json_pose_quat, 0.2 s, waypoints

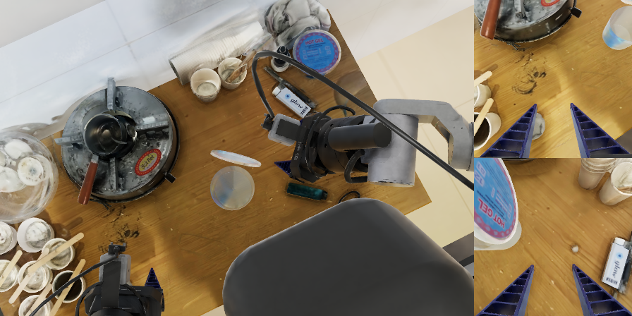R 293 -141 41, 36 44 -82, 73 -68 -4, 55. L 207 189 77, 50 -30 -81, -48 -88 3, 49. Camera 147 25 1113, 15 -8 -99, -44 -90 0
{"right": {"position": [0.293, -0.141, 0.041], "rotation": [0.136, -0.876, -0.378, -0.267], "gripper": 0.055}, "left": {"position": [0.207, 0.189, 0.077], "rotation": [0.089, 0.922, -0.232, 0.296], "gripper": 0.049}}

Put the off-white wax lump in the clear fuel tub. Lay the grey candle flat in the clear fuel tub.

{"right": {"position": [0.313, -0.144, 0.048], "rotation": [0.103, -0.896, -0.374, -0.217], "gripper": 0.041}, "left": {"position": [0.187, 0.212, 0.068], "rotation": [0.069, 0.940, -0.189, 0.276], "gripper": 0.060}}
